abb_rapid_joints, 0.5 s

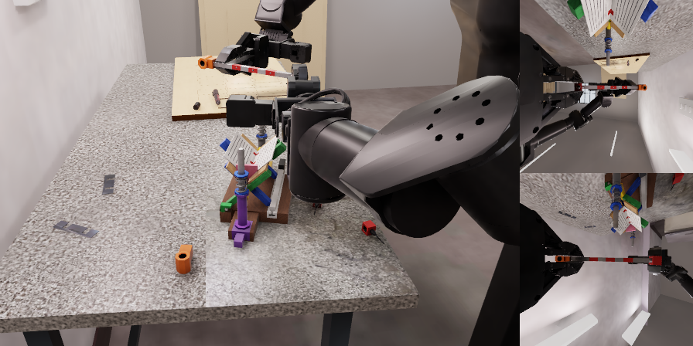R joints -95 -54 133 -74 30 -38 -57, 494 -160 255, 35 94 0, 0 0 100, 10. L joints -34 54 -67 -118 133 19 -10, 319 -81 254, 16 -99 0, 0 0 100, 20. Camera 242 755 499, 16 -86 -48, -98 -18 0
T_ROB_R: MoveAbsJ [-94.8,-54.0,132.6,-74.1,30.2,-37.7,-56.8], vmax, fine, tool0;
T_ROB_R: g_MoveTo 10.1;
T_ROB_L: MoveAbsJ [-33.7,54.4,-67.0,-118.1,133.0,19.3,-10.1], vmax, fine, tool0;
T_ROB_L: g_MoveTo 20.0;

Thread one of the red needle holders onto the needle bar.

T_ROB_R: g_MoveTo 0.0;
T_ROB_L: MoveAbsJ [-37.2,50.2,-66.7,-112.2,134.5,21.7,-9.2], vmax, fine, tool0;
T_ROB_L: g_MoveTo 0.0;
